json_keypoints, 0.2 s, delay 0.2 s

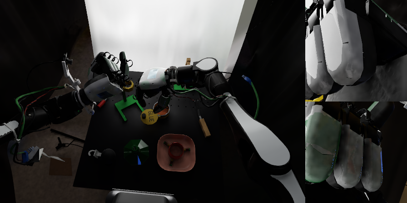R 491 14 96, -68 31 -66, -41 -91 -2, 30, tips 38 99 70, 40 45 75, 24 75 5, 40 72 -8, 55 71 -20. L 561 130 270, 98 -17 -13, -13 -95 30, 49, tips 17 -109 82, 17 -35 85, 14 -73 18, 31 -74 7, 48 -74 -3. Camera 138 -16 740, 51 3 -86, 7 -100 1
{"right": {"points": [572.0, -23.7, 175.8, 500.7, 36.8, 96.5, 480.5, -8.6, 95.7], "thumb": [38.4, 99.5, 70.1], "index": [39.6, 44.7, 75.0], "middle": [24.1, 74.7, 5.4], "ring": [39.9, 72.2, -7.8], "little": [55.2, 70.5, -19.6]}, "left": {"points": [443.9, 150.7, 285.3, 556.8, 97.6, 280.3, 565.5, 162.9, 259.8], "thumb": [16.8, -109.2, 82.2], "index": [16.7, -34.6, 84.7], "middle": [14.3, -73.2, 17.7], "ring": [30.8, -73.5, 7.3], "little": [47.8, -73.7, -2.9]}}

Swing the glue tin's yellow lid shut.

{"right": {"points": [577.9, -12.1, 173.3, 504.2, 53.7, 99.6, 480.2, 2.6, 99.6], "thumb": [38.4, 98.8, 70.0], "index": [39.6, 45.2, 74.9]}, "left": {"points": [443.6, 150.8, 285.2, 556.1, 95.0, 281.0, 565.6, 165.3, 259.0], "thumb": [16.9, -108.5, 82.1], "index": [16.8, -35.1, 84.7]}}
